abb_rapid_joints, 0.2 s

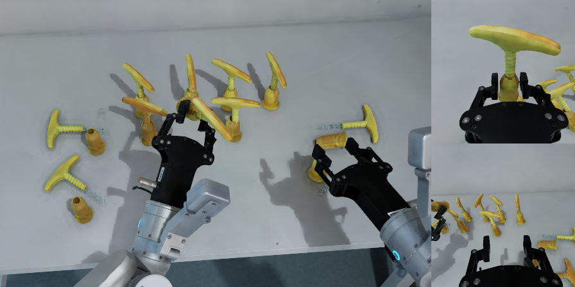R joints 9 38 -12 -114 57 32 -9, 544 -178 199, 89 39 -24, 35 -91 -20, 47. L joints -26 15 48 -78 13 -4 31, 604 23 205, 90 -28 35, -4 -83 -55, 29. Camera 149 1 870, 52 -1 -85, -1 -100 1
T_ROB_R: MoveAbsJ [8.8,38.4,-12.4,-114.1,56.7,32.0,-9.4], vmax, fine, tool0;
T_ROB_R: g_MoveTo 47.0;
T_ROB_L: MoveAbsJ [-26.4,14.7,47.7,-78.4,12.8,-3.6,31.1], vmax, fine, tool0;
T_ROB_L: g_MoveTo 28.7;

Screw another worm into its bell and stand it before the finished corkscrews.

T_ROB_R: MoveAbsJ [7.3,39.1,-16.5,-116.4,49.7,32.5,-16.2], vmax, fine, tool0;
T_ROB_R: g_MoveTo 47.6;
T_ROB_L: MoveAbsJ [-22.4,11.7,44.6,-81.3,4.1,2.2,28.9], vmax, fine, tool0;
T_ROB_L: g_MoveTo 0.0;
